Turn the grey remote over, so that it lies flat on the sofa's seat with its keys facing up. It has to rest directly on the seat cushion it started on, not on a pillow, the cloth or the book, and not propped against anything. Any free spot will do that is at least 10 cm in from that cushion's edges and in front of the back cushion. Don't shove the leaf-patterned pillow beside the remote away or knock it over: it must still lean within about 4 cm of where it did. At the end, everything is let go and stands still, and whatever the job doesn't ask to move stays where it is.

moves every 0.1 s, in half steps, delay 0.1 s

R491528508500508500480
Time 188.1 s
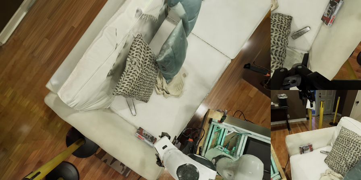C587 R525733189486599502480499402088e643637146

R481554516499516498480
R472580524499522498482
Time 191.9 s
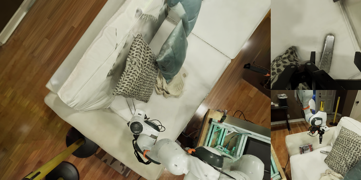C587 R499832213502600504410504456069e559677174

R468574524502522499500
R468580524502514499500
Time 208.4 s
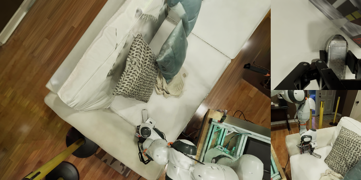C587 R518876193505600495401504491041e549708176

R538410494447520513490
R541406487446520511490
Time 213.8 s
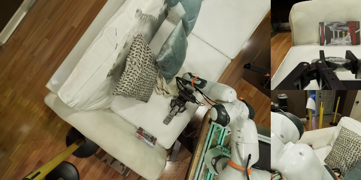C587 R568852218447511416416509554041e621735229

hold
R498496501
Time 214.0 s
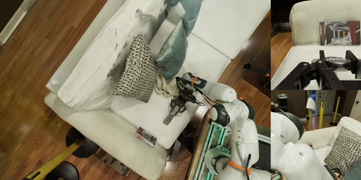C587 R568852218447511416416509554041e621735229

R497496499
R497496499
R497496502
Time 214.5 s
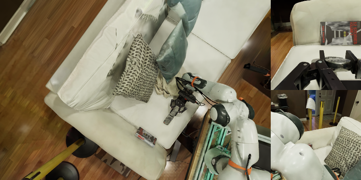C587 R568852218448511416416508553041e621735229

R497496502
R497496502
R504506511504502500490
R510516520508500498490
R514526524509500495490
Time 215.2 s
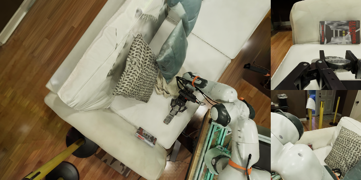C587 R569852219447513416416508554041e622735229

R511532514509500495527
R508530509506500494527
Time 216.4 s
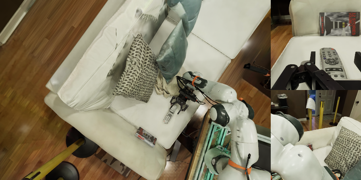C587 R570856222448518416416508554069e622736228

R502472503
R504448507
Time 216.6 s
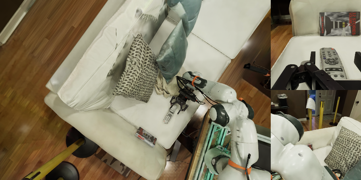C587 R570856222448518416416508554069e621736228

R506408510
R508370509
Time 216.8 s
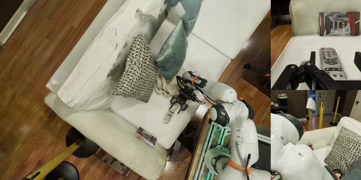C587 R570855223448518416416508554069e621735229

R508352505
R509348499e502346511
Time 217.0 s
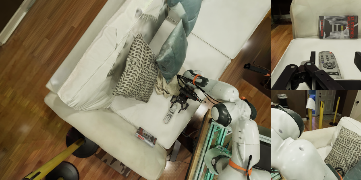C587 R570849225449519416416507553069e621729230

R509382488e500380504
R509418480
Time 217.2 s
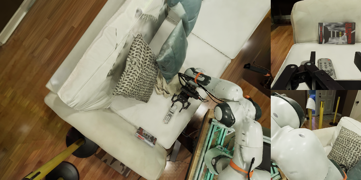C587 R570840227449519416416507553069e622721231

R506450475
R503466475
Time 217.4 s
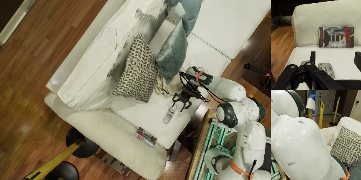C587 R571836227449519416416508554069e622716231

R501474478
R501476483
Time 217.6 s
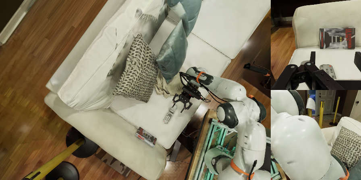C587 R571835226448519416416509554069e622715231

R502478487
R502482492
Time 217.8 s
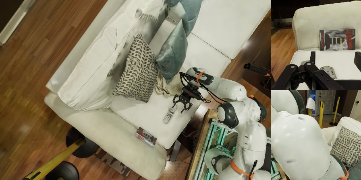C587 R571834225448518417417509554069e622714231

R501488495
R501496497
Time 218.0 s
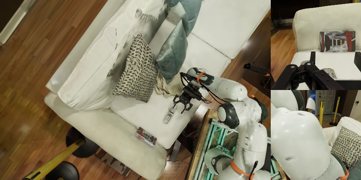C587 R571833224447517417417509554069e622713231

hold
R499504498
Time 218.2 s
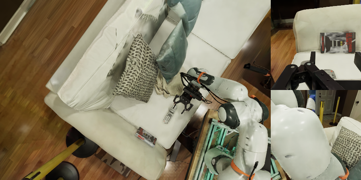C587 R572831224448517417416508554069e622712231

R500506500
R498506501
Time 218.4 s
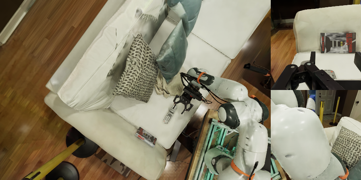C587 R572831224448517417416508554069e621711231

R499506503
R499506503
R499506503
R499506503
R499506503
R499506503
R499506503
R499506503
R499506503
R498504501
R499504503
hold
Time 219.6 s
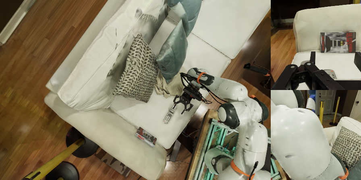C587 R572832224448517417416508554069e621712231

hold
hold
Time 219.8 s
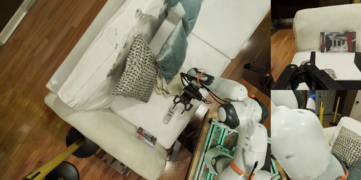C587 R572832224447518417416508554069e621712231

hold
hold
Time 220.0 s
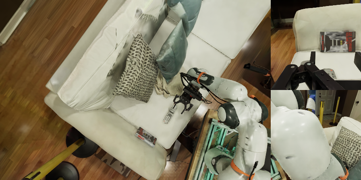C587 R572832224447518417416508554069e621712231

done
